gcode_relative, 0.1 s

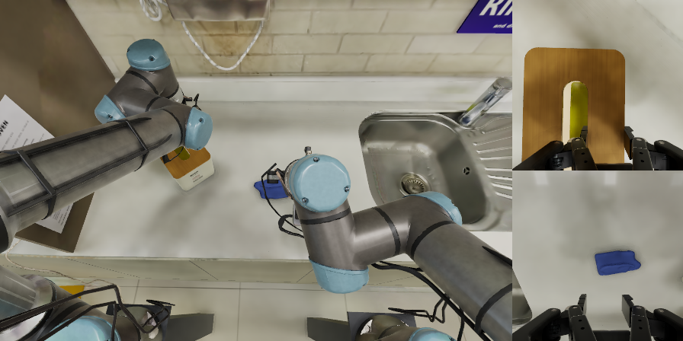R 373 -85 173, 47 -1 -88, 1 100 0, 50. L 540 231 95, 4 -1 -100, 65 -76 3, 47. Camera 80 -9 755, 47 3 -88, 3 -100 -2

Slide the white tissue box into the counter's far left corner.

T1 G91 G1 X0.0 Y0.0 Z0.0 A0.0 B0.0 C0.0 S50.4
T2 G91 G1 X4.7 Y3.7 Z0.2 A0.0 B0.0 C1.6 S7.1
